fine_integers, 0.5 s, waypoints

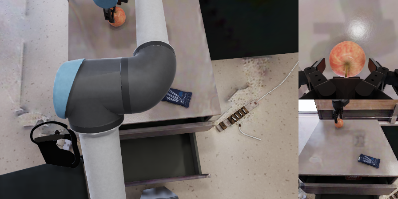R 812 51 65, 0 0 -100, -91 42 -1, 85. Camera 154 18 889, 30 -5 -95, -16 -99 0
81170,5115,6495,-16953,26438,-87,8493

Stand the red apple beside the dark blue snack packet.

81169,5101,4245,-16946,26424,-95,4500
